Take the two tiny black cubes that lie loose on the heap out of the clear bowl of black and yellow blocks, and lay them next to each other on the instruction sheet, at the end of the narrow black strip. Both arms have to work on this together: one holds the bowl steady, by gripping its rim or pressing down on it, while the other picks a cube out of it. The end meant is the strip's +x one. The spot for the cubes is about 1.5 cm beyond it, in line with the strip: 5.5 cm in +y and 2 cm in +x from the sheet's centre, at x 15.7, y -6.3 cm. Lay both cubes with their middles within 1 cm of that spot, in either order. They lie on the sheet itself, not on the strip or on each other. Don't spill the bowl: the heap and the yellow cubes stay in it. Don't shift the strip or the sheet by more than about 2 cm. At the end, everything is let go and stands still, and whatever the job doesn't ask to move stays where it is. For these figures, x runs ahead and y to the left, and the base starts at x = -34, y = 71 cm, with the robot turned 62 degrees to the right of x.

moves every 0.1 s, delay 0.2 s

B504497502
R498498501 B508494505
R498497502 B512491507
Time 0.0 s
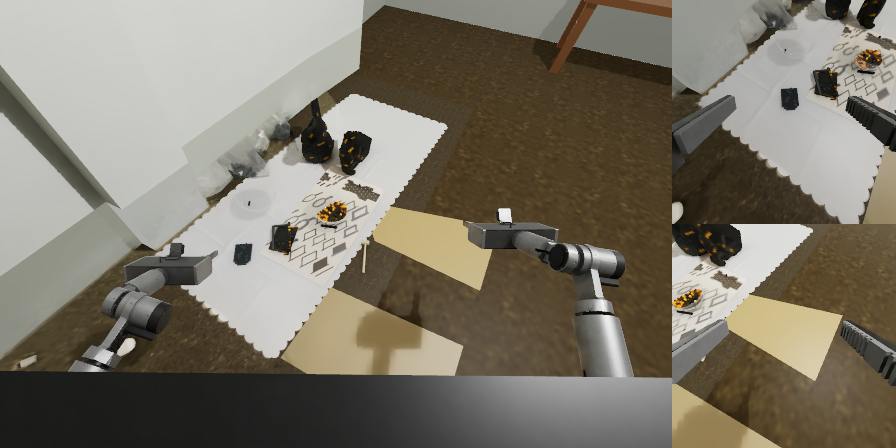C554 R604673379501568574600497501092e607631252 L411688361503568573600496500093e404634234 E500552

R499498501 B514488507
B514488508
B514488509
B514488509
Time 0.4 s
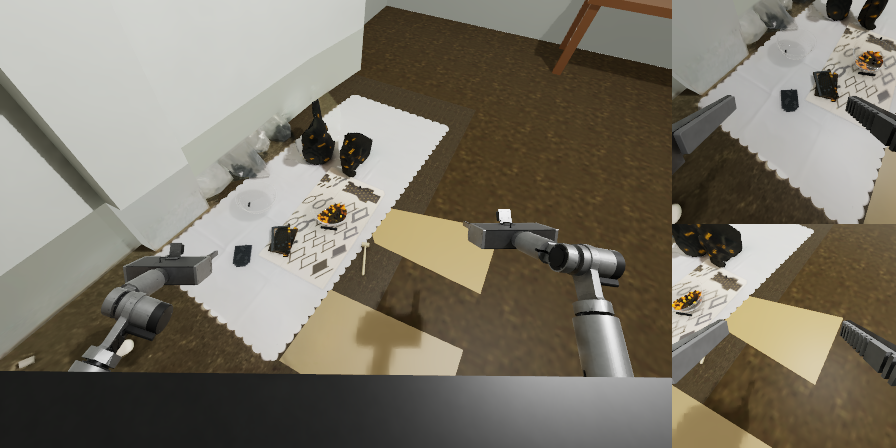C554 R604673379501568574600497501092e607631252 L411688361503568573600496500093e404634233 E500552

B515488509
B515488509
B515488508
B514488508
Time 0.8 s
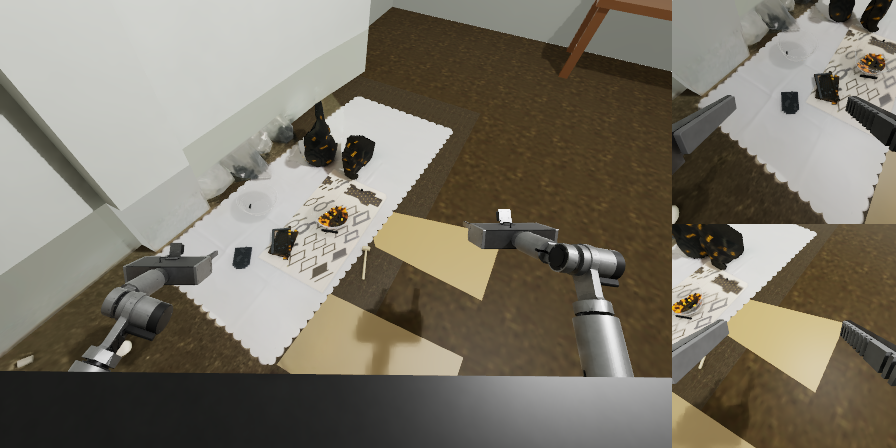C554 R604673379501568574600497501092e607631252 L411688361503568573600496500093e404634233 E500552

B514488509
B514488509
B514488509
B515488509
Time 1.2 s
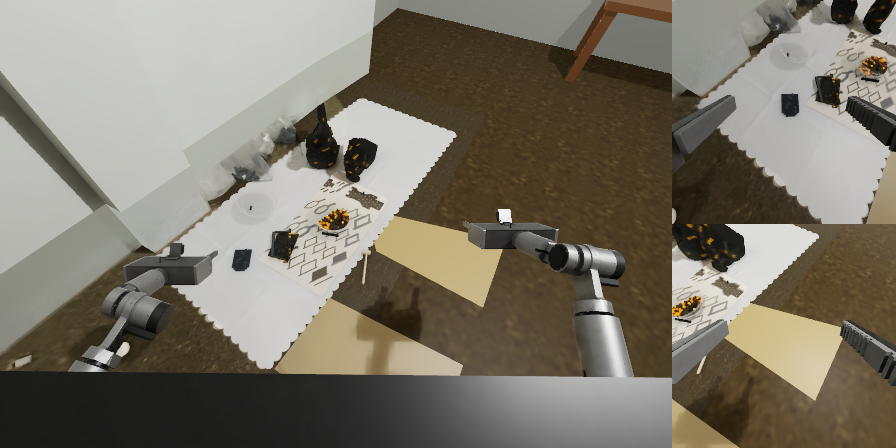C554 R604673379501568574600497501092e607631252 L411688361503568573600496500093e404634233 E500552

B515488509
B515488509
B515488509
B514488508
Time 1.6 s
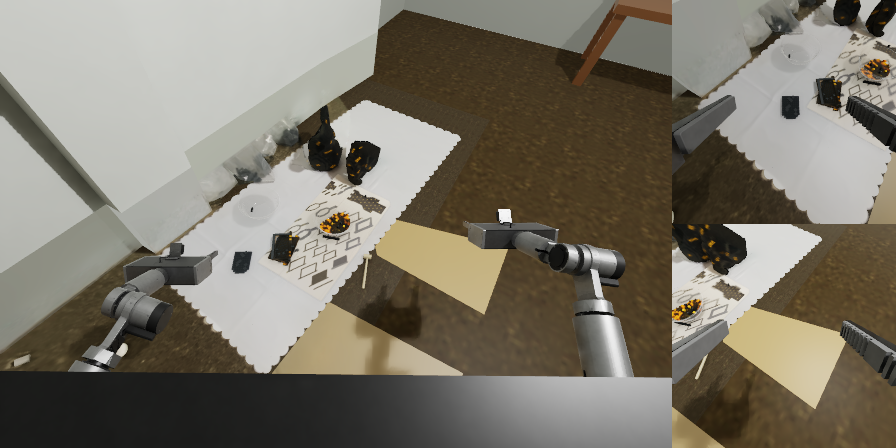C554 R604673379501568574600497501092e607631252 L411688361503568573600496500093e404634233 E500552

B514488508
B514488509
B514488509
B515488509
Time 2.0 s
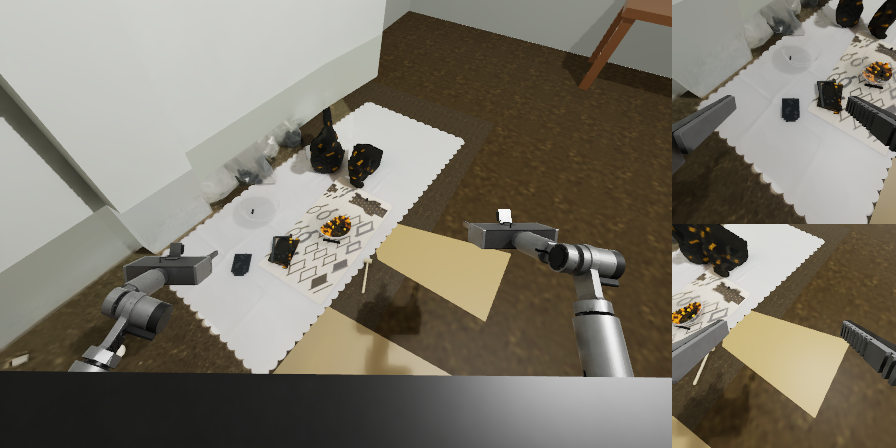C554 R604673379501568574600497501092e607631252 L411688361503568573600496500093e404634233 E500552

B515488509
B515488509
B514488508
B514488508
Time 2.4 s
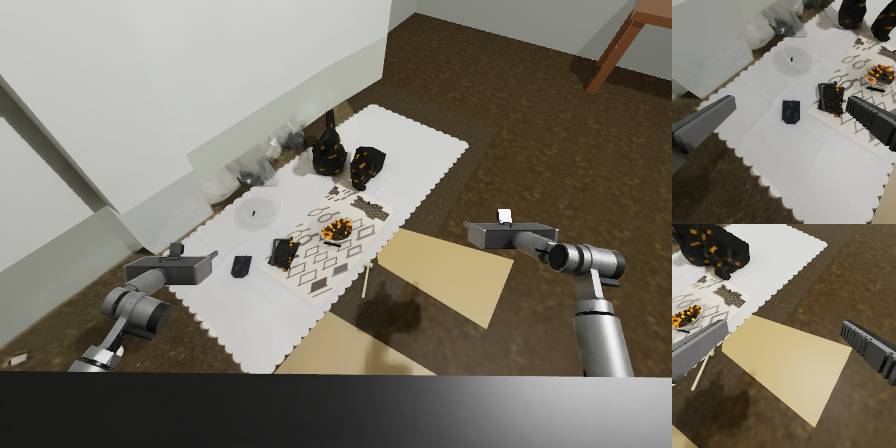C554 R604673379501568574600497501092e607631252 L411688361503568573600496500093e404634233 E500552

B514488509
B514488509
B514488509
B514488508
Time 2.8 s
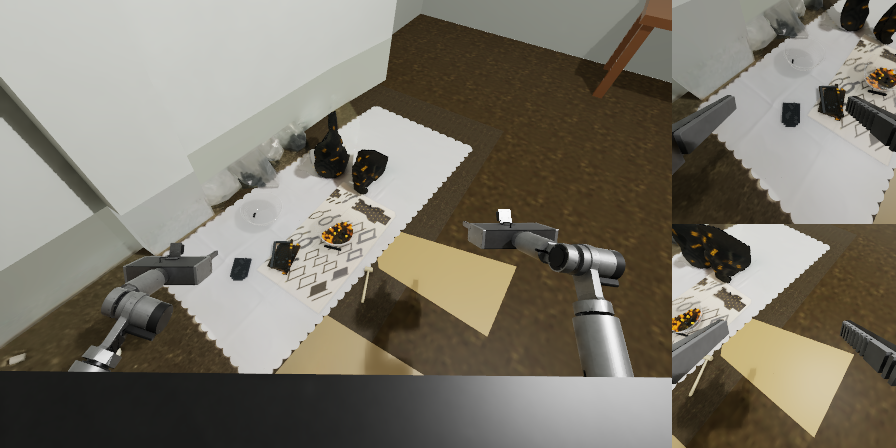C554 R604673379501568574600497501092e607631252 L411688361503568573600496500093e404634233 E500552

B515488509
B515488509
B515488509
B514488509
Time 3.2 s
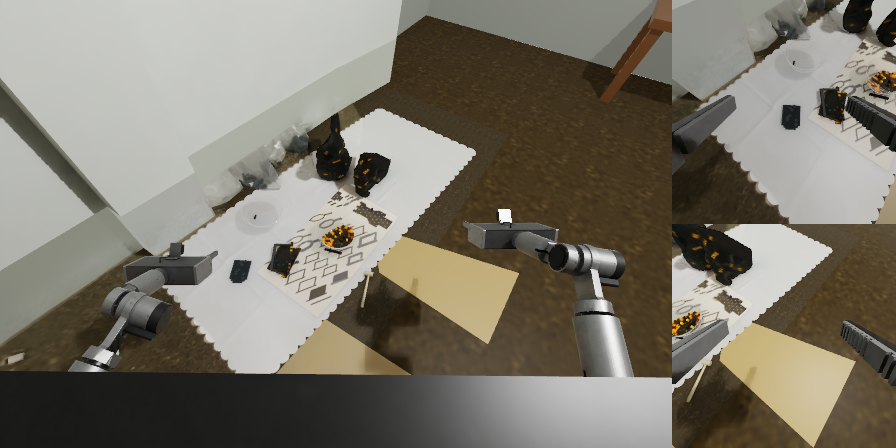C554 R604673379501568574600497501092e607631252 L411688361503568573600496500093e404634233 E500552

B514488509
B514488508
B514488508
B515488509
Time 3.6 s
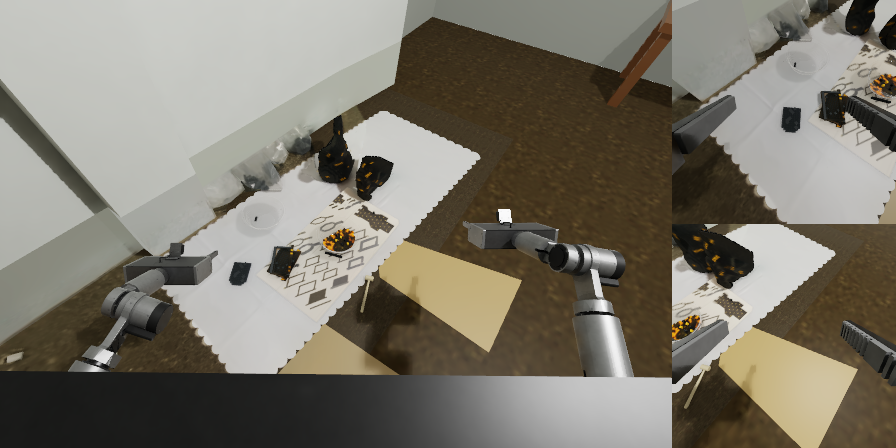C554 R604673379501568574600497501092e607631252 L411688361503568573600496500093e404634233 E500552

B515488509
B515488509
B514488508
B514488508
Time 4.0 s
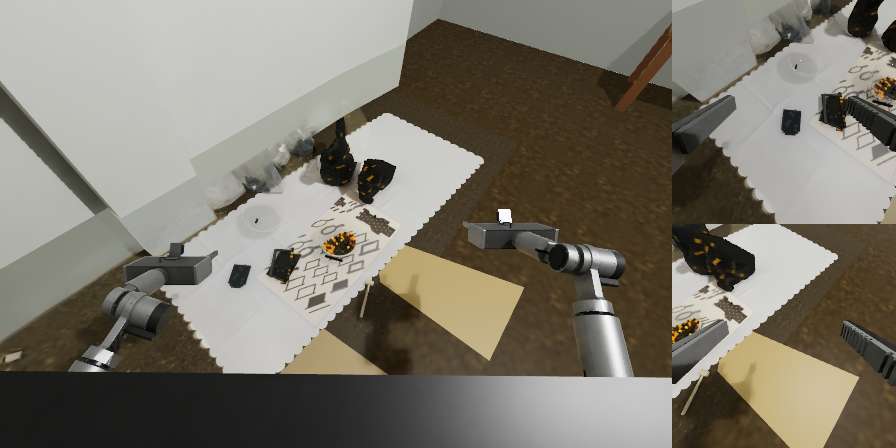C554 R604673379501568574600497501092e607631252 L411688361503568573600496500093e404634233 E500552

B514488509
B514488509
B514488509
B514488509
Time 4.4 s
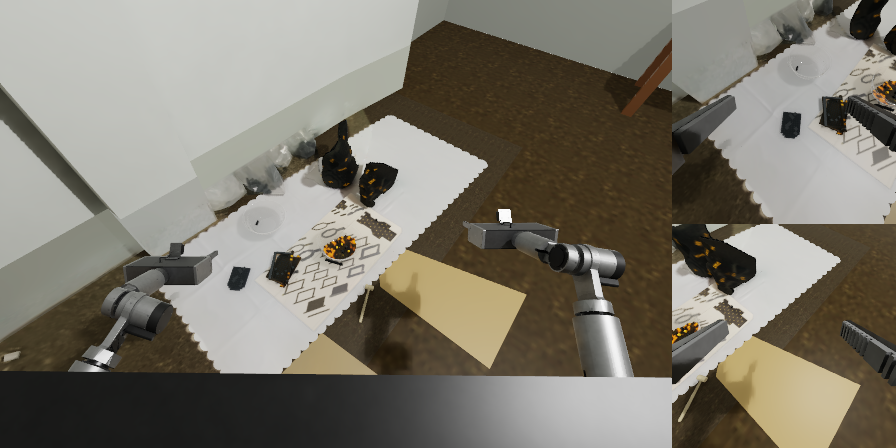C554 R604673379501568574600497501092e607631252 L411688361503568573600496500093e404634233 E500552

B514488508
B515488509
B515488509
B515488509
